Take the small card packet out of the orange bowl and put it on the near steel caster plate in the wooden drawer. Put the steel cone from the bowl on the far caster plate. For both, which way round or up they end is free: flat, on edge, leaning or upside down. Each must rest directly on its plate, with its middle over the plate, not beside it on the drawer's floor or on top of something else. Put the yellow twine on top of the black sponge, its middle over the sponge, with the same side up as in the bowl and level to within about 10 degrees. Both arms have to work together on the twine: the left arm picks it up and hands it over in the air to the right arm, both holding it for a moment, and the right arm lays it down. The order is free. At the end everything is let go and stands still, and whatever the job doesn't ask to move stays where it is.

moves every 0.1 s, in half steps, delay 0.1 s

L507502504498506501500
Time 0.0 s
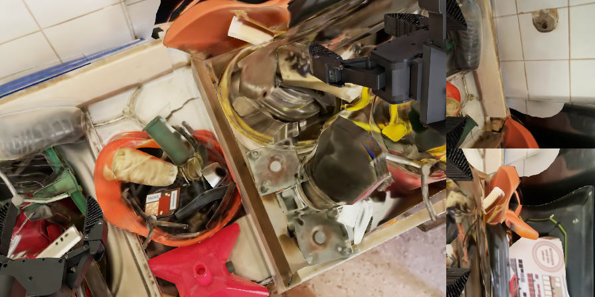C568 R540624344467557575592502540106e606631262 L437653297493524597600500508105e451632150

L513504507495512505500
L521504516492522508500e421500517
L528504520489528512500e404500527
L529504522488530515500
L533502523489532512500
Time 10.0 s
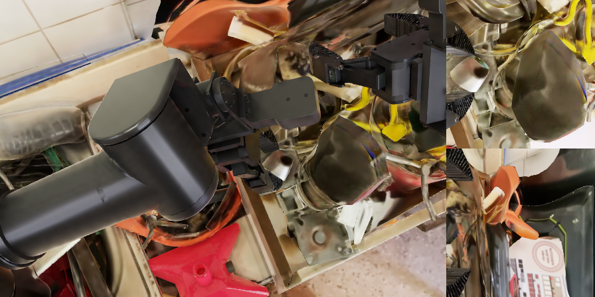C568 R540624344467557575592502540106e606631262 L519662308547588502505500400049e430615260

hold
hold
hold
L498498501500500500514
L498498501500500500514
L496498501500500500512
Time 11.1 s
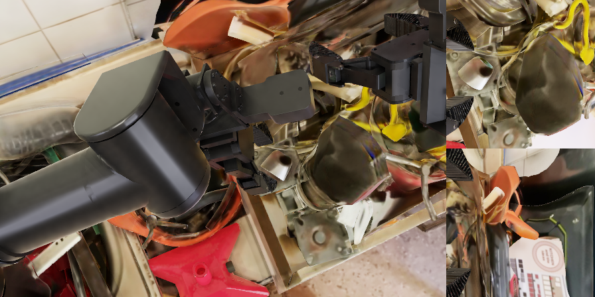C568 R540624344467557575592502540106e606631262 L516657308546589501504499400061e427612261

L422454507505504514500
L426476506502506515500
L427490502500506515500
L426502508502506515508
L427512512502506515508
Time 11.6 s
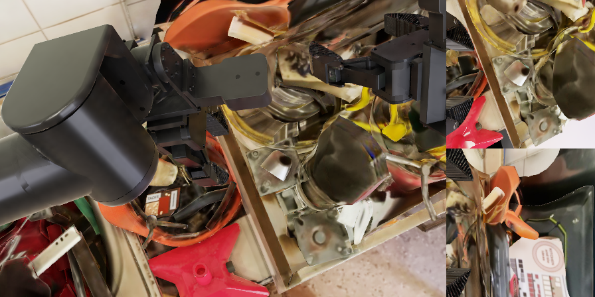C568 R540624344467557575592502540106e606631262 L497649308535593500499501400062e416600260

L427518512500506515506
L454510509499502510500
L454512509499502510507
L441516512501504513507
L426522514500504515505
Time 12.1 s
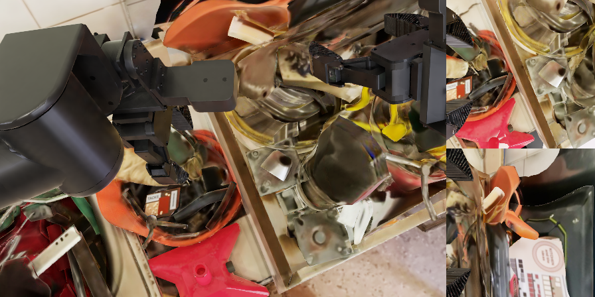C568 R540624344467557575592502540106e606631262 L483653311525597500494501400072e409594257

L455512507500502508500
L454516509502502509507
L443524512501506513506
L429530511500506516505
L457518507499502510500
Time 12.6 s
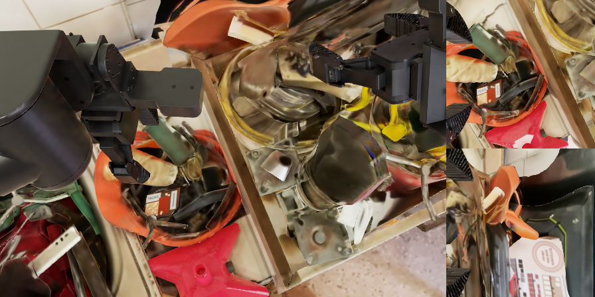C568 R540624344467557575592502540106e606631262 L469658314515599500490501401080e405592253

L468524504500502508500
L469530507501504511500
L468534504499504512500
L474526504500504508500
L481520503500502506500
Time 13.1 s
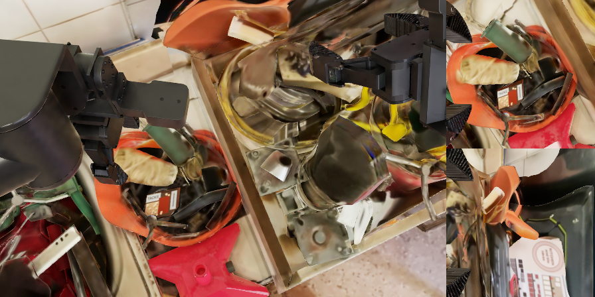C568 R540624344467557575592502540106e606631262 L460665315506600500486501401081e404592252

L487514503
L492514500499500504500
L496516499
L501516498499502504500
L500516500
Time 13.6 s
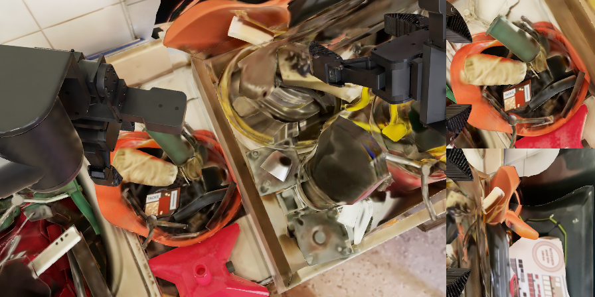C568 R540624344467557575592502540106e606631262 L457668316502600500486500401081e404592252

L500516500499502504500
L498516499
L501510498
L500504500
hold
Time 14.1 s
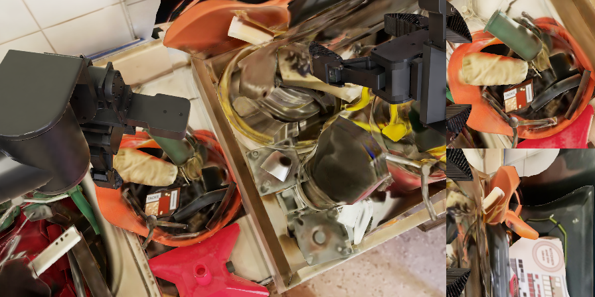C568 R540624344467557575592502540106e606631262 L457671316500600500485500401081e405593253

hold
R498500499e500500500
R493500502499498502500e499498502
R484498504499496504500e500496506
R478496507499494504500e502494509
R471494509501492504500e501492511
R466494510500492506500e501490513
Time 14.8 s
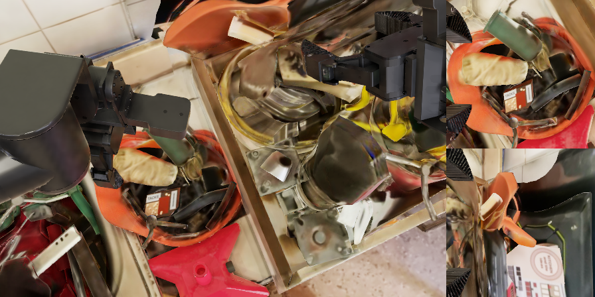C568 R536624345462557573590504543106e606630264 L457671316500600500485500401081e405593253

R460492510500490508500e502488515
R456490511500488508500e502486517
R451488512499486510500e501484521
R447486513501484511500e503482521
R448484516502484509500e503480521
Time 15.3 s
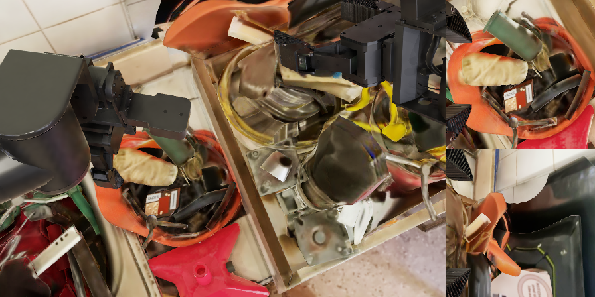C568 R524621348449553568584512553106e606627267 L457671316500600499485500401081e405593253

R447482515502482509500e502478523
R445478515503480511500e505476522
R445476513505480512500e505476520
R448478509506480510500e505476520
R450478508506478508500e503474521
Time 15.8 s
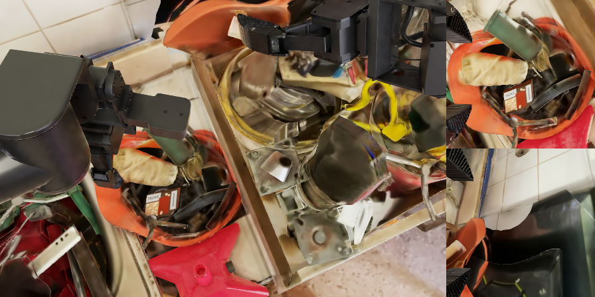C568 R509616351433545559571518568106e607621273 L457671316500600499485500401081e405593253

R453476506509476506500e503472521
R455476505509476506500e505472520
R461478500509474504500e506472518
R466482497512472503500e506472518
R470484494512472501500e506472516
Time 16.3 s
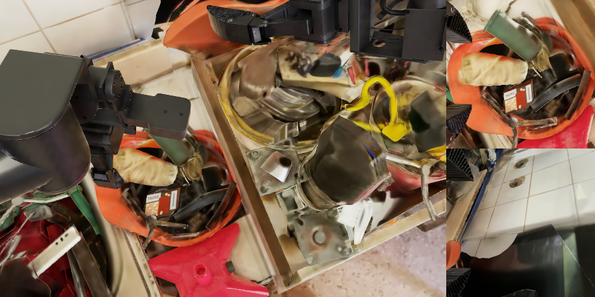C568 R497610351418536544552516584106e608615277 L457671316500600499485500401081e405593253

R478490490511472499500e506470516
R483492485509472496500e507470514
R490496483509472496500e507472512
R494500482510470494500e508472510
R503508480511472490500e508472510
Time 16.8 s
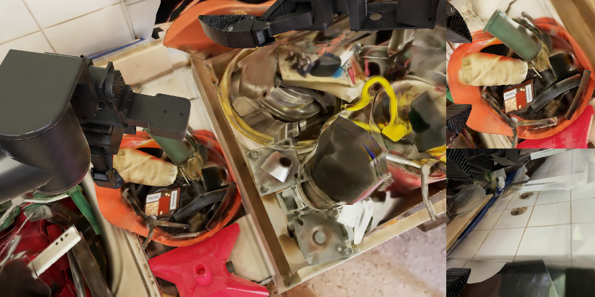C568 R492607346409534523526508596106e610608281 L457671316500600499485500401081e405593253

R507510479509472490500e508474508
R514514477507472489500e506476508
R520518480507474487500e507476506
R524520479505476487500e507478506
R526522480504478486500e507478504
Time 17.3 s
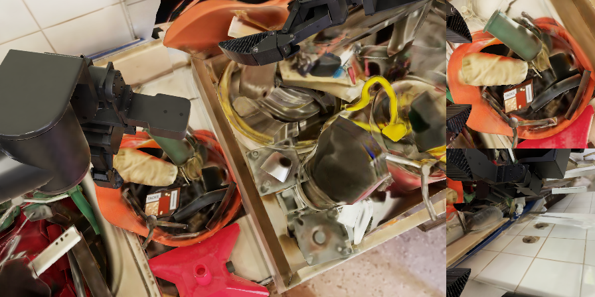C568 R495611339409542501500499600106e612602283 L457671316500600499485500401081e405593253

R530522481504478486500e505480503
R531520483504480486500e505482503
R531520485504484486500e506484502
R528518487503486488500e504486501
R525514490501488490500e504488501
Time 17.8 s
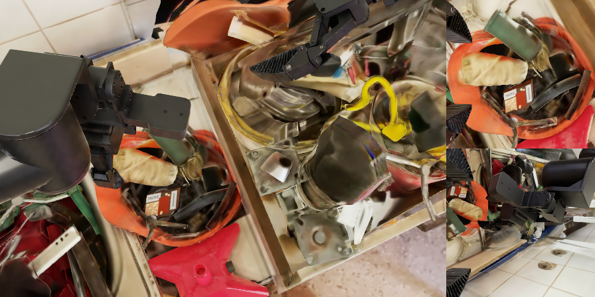C568 R502616334416552486482498598106e613598283 L457671316500600499485500401081e405593253

R522512493500492492500e501490502
R517508496502494494500e502494501
R511504499e500496500
Re499498502
hold
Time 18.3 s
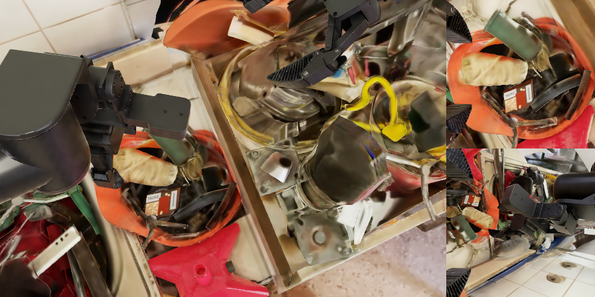C568 R506619332420557481475498597106e614596283 L457671316500600499485500401081e405593253

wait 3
L499522502502508501500
L499542504502516501500
L497552497498512499500
L496546499
L498538499499502502500
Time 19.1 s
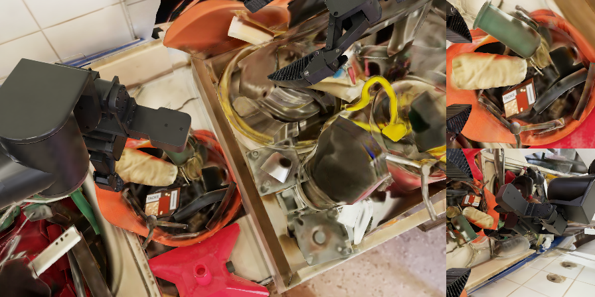C568 R506619332420557481475498597106e614596283 L457679317500600501477501403081e406596253

L501522498
L501516498
L500518500
L499518498
L499516498
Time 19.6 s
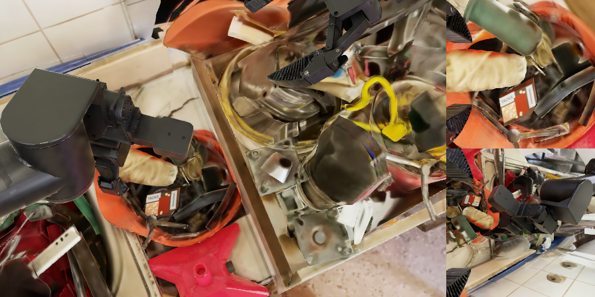C568 R506619332420557481475498597106e614596283 L457685316499600501476500403081e407598253

L500510500
L500512500
L500512500
L499514498
L500508500498500499460
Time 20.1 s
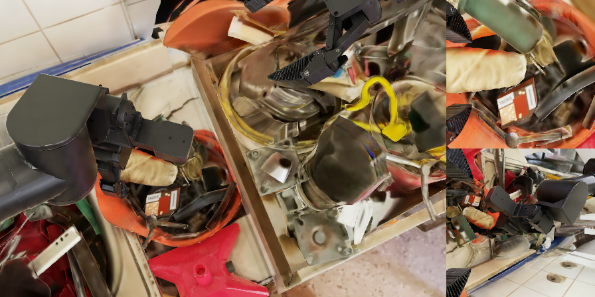C568 R506619332420557481475498597106e614596283 L457688316499600500476500403081e407600253

L500502500498500499460
L500500500500500500460
L500500500500500500460
L500500500500500500460
L501500498500500500460
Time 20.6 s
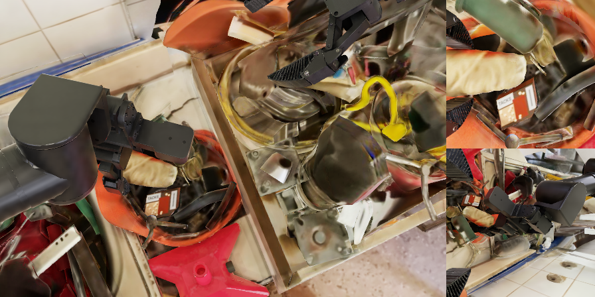C568 R506619332420557481475498597106e614596283 L457689316500600500476500403065e408600253

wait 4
L498480499
L500460500
L498434506
L502420509503498497490
L513404514503486488490
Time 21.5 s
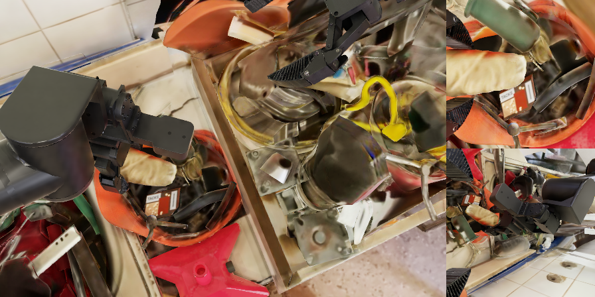C568 R506619332420557481475498597106e614596283 L458681315500600499476499403065e406597253

L521394514503476482490
L528388520503472480490
L532390521504470478490
L543394524506472479490
L552398524504472478490
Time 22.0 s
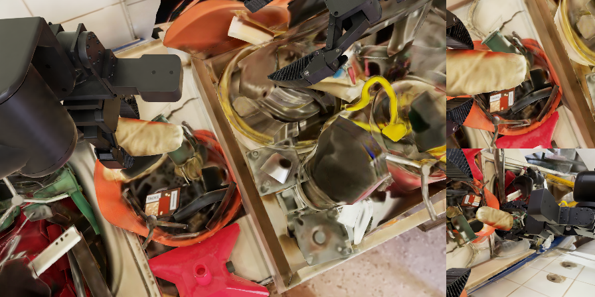C568 R506619332420557481475498597106e614596283 L464656318515599502499502400065e405591254

L567410528504472478490
L576418532504472478490
L585426532503478482490
L587428531502484486490
L586432527502492492490
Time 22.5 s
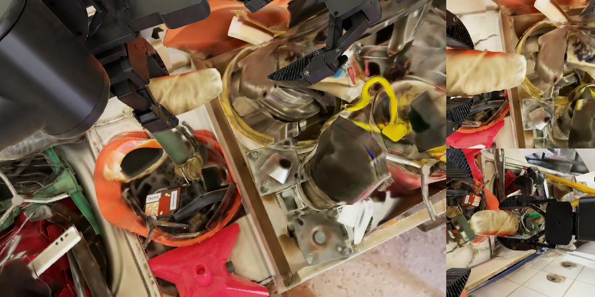C568 R506619332420557481475498597106e614596283 L482636325531595508523501403065e414588262

L580434525
L560448518
L540464512
L519484507
L508492502
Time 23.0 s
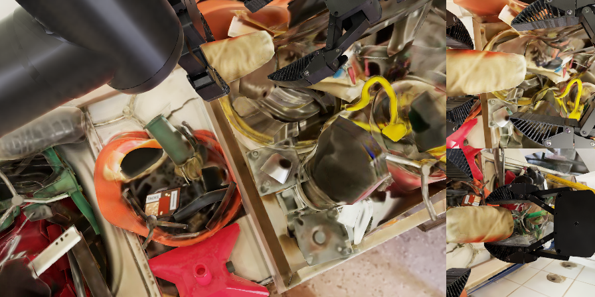C568 R506619332420557481475498597106e614596283 L497624329533594510525502403065e427581271

hold
hold
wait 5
R500500500501500498460
R500500500501500498460
R499500498498498499460
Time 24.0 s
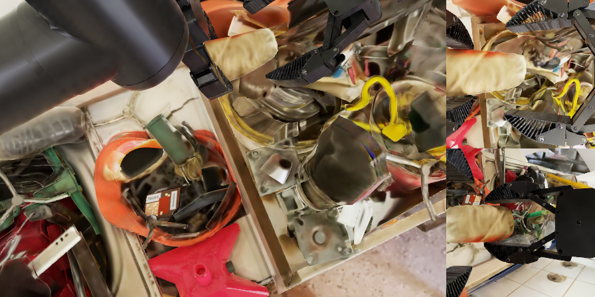C568 R506619333420557481476498597094e614596284 L498623330533594510525502403065e428581271

R499502498498498499460
R498502499500500500460
R496500499500500500460
R496500499500500500460
R496502499500500500460
